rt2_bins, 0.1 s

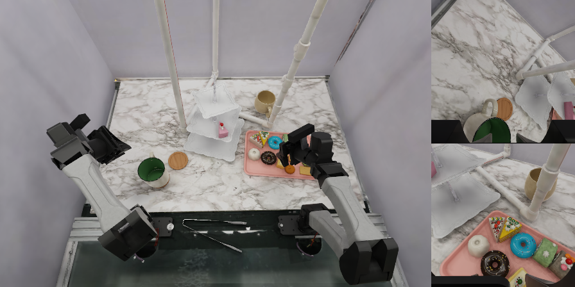R 254 -237 127, 72 40 -56, 49 -87 -1, 63. L 210 344 243, 68 -23 -69, 31 -77 56, 32. Camera -167 42 961, 49 -1 -87, -1 -100 0

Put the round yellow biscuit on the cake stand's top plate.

0 127 118 124 127 128 129 39 128 128 128 128 128 128 144
